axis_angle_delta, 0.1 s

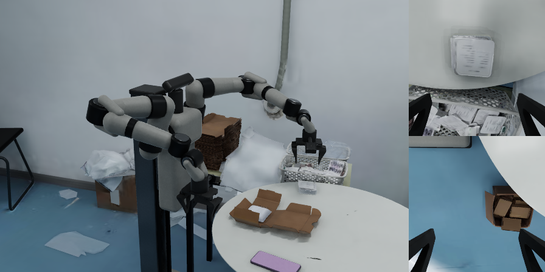R 318 -328 125, -4 3 -100, 100 1 -4, 89. L 506 254 129, 2 -2 -100, -94 -35 -1, 88. Base. Camera 950 -1454 865, -45 83 -34, 88 48 0

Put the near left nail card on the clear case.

right position: 0.0 0.0 0.0
left position: -0.1 -0.6 0.6; rotation: 0.66 0.35 -0.66 1.2; gripper: 9.0
base: 0.0 0.0 0.0
